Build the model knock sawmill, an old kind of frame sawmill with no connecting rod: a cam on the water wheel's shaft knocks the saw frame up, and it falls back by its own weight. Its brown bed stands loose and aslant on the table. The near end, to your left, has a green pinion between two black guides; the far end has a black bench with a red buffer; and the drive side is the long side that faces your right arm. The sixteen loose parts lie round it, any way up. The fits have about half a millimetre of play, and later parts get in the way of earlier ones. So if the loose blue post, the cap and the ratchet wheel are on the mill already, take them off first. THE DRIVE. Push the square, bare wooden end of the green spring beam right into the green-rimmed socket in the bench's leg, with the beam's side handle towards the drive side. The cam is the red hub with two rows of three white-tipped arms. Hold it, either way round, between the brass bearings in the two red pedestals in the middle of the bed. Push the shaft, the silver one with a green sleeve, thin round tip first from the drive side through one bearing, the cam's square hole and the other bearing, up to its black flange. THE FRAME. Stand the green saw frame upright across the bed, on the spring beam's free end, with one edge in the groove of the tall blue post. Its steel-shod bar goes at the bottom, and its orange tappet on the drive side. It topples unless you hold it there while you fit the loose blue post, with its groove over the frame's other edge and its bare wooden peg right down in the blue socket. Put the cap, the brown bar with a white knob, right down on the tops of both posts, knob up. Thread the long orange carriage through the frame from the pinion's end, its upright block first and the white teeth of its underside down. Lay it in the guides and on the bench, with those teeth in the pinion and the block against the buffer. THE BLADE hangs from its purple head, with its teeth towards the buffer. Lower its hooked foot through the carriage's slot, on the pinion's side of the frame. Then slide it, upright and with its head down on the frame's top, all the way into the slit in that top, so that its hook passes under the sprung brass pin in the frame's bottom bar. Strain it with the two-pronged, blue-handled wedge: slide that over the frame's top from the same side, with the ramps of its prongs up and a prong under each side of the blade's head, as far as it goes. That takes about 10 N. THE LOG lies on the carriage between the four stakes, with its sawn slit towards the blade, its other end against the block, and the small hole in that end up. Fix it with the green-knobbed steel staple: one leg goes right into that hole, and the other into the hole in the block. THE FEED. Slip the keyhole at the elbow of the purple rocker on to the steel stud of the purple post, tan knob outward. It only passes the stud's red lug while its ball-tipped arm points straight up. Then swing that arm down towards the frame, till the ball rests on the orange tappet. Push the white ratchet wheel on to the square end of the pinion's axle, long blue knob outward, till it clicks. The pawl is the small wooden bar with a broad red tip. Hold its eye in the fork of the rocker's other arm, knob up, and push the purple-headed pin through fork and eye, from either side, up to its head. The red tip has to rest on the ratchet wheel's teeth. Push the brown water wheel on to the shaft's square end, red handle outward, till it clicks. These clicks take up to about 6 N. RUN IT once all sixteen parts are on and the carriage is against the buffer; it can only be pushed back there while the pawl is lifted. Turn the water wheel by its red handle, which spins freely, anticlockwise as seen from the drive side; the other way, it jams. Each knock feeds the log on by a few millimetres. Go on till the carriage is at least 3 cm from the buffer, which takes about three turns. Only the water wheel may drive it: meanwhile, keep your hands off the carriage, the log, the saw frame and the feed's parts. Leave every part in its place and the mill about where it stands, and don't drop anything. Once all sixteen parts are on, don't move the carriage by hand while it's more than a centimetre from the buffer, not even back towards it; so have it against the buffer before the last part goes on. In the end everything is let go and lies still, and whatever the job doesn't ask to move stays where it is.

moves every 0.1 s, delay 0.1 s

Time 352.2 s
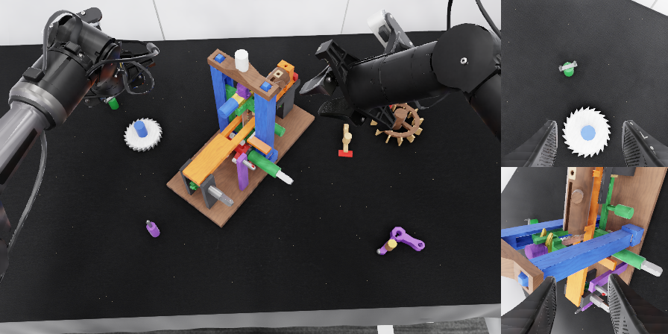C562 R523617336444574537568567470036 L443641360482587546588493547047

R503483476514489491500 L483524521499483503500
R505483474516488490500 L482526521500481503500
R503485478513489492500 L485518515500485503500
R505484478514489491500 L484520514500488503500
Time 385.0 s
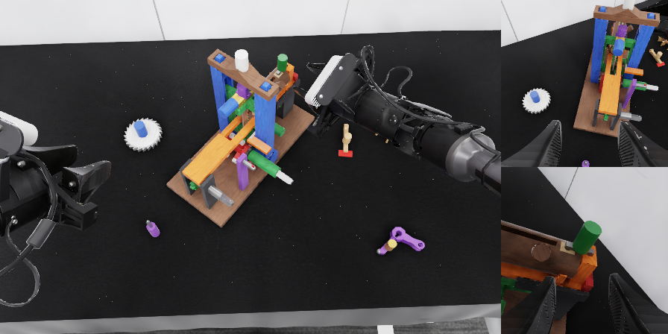C562 R521637358441537571555454570037 L455604303538562568588497453041

R506488492510500483500
R507490489510500481500
R508490488510499479500
R509491486509498478500
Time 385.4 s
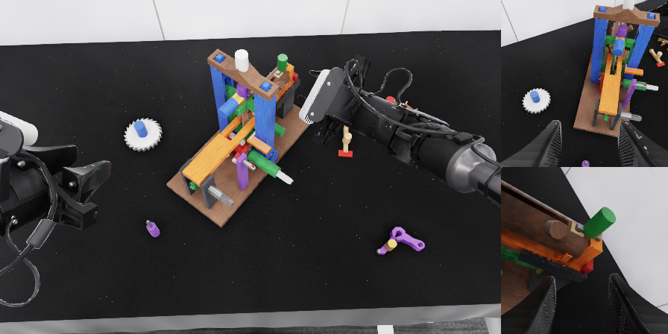C562 R524639355449544574541436566037 L455604303538562568588497453041

R510491485508498478500
R510493483507497478500
R510494482506496478500
R511495481505496478500
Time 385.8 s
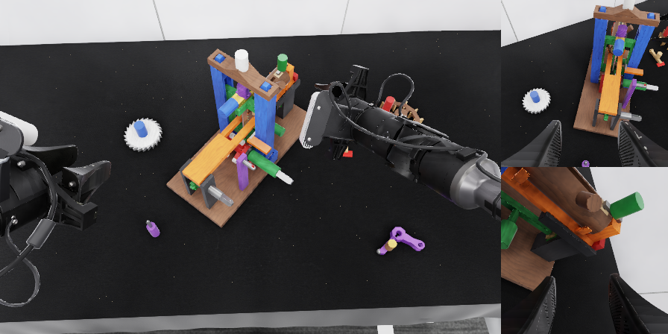C562 R527642349459553574518425563037 L455604303538562568588497453041

R511495480504495479500
R512495479504494478500
R512495478503492478500
R512496477501492479500
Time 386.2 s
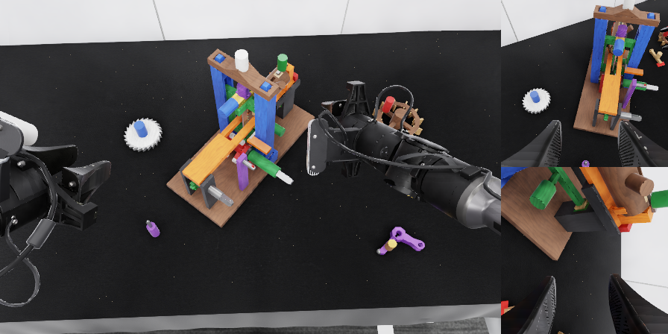C562 R532645342469561573493422563037 L455604303538562568588497453041

R512498476500492479500
R512499475499491480500
R512499475499491480500
R512499474498490481500
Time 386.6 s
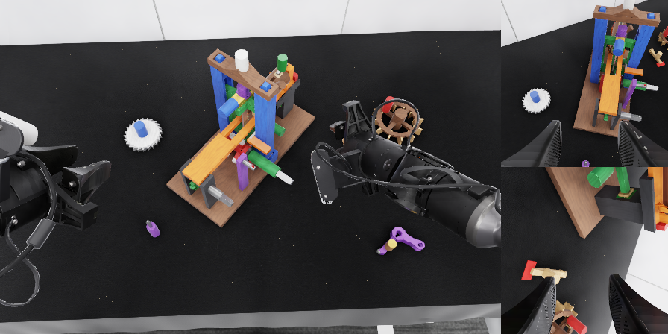C562 R537648333479571567466430563037 L455604303538562568588497453041

R512499473497489482500
R513499472496488482500
R512500471496488483500
R512500471495487483500
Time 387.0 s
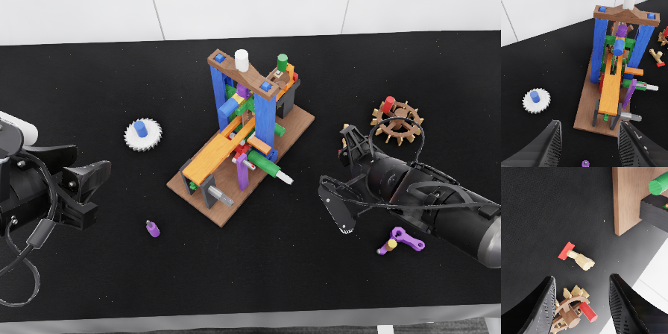C562 R542651324488579560443445560037 L455604303538562568588497453041

R512500471495487484500
R512499470494486484500
R512499469493486485500
R512497468493485485500
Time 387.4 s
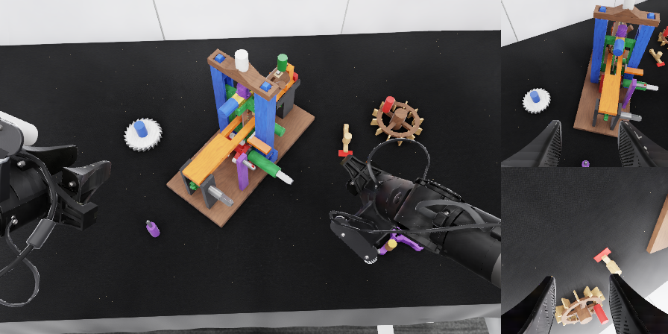C562 R547654313496586551424464554037 L455604303538562568588497453041

R512496468492485486500
R513495467492484487500
R513495466491484487500
R513496467491484488500
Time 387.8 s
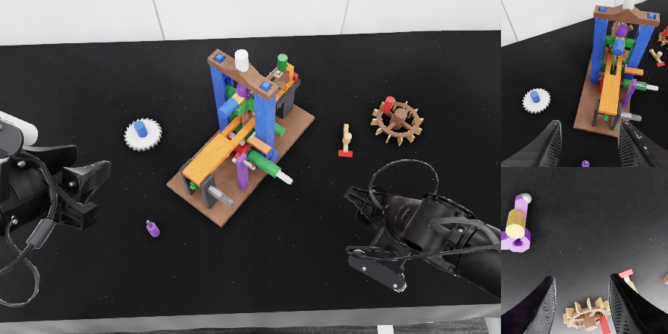C562 R552654303503591542410484541037 L455604303538562568588497453041

R512497469491485490500
R508496479494489494500
R506501486496491496500
R505506491497493497500
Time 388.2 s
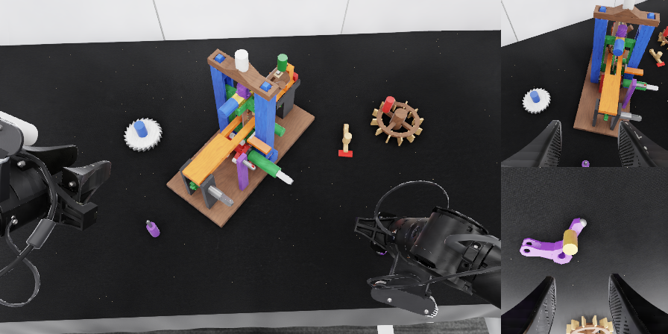C562 R555654295508594534404497530037 L455604303538562568588497453041

R505508493497494497500
R502503496499496499500
R499502501
R498503504
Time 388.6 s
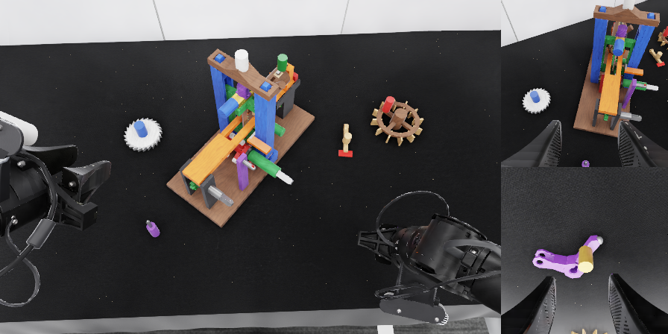C562 R558658292511595530403504523037 L455604303538562568588497453041

R498504505502499502500
R498505507502500502500
R498505507503500503500
R498504508503500503500
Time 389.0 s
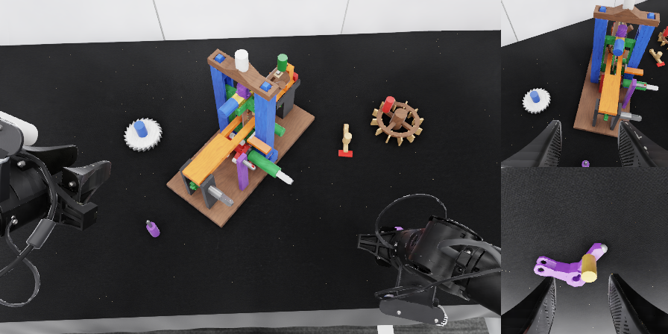C562 R558661292511595529403504523037 L455604303538562568588497453041

R498501507503499502500
R498498507503499502500
R498496506503499502500
R498496506503500502500
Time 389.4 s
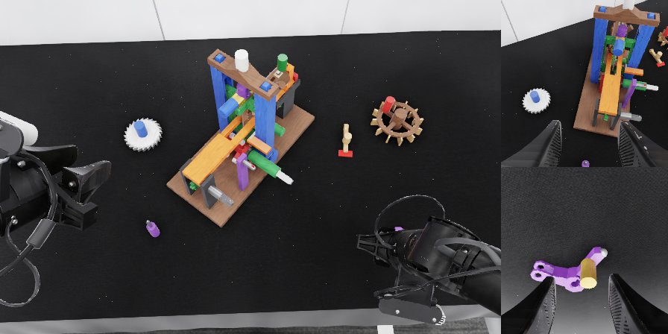C562 R558662293511595529403504523037 L455604303538562568588497453041

R498496506503500502500
R497496506503500502500
R498496505
R498497503
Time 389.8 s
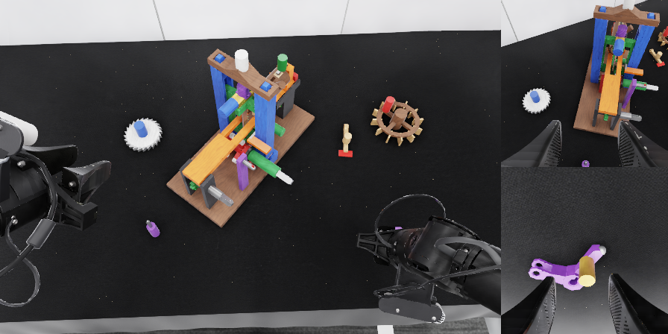C562 R558662293510595530403503523037 L455604303538562568588497453041

R499497502
R499497502
R499497501
R499498501
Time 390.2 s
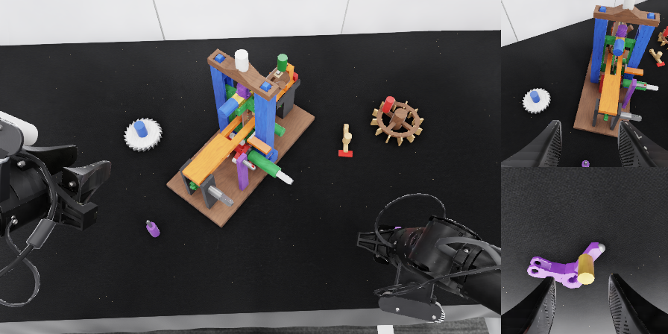C562 R558661294510595531403502523037 L455604303538562568588497453041

R499498501
hold
hold
hold
